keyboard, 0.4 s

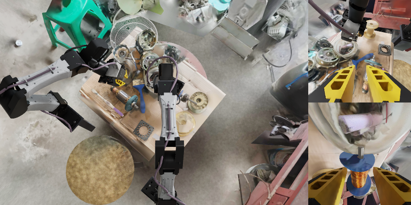R 92 1223 305, 26 95 19, 46 -29 84, 55. L -125 1140 337, 77 58 -27, -33 -1 -94, 22. Camera 1304, 0 98 21, 100 0 0

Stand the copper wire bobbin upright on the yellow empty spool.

R> d1 s1 x4
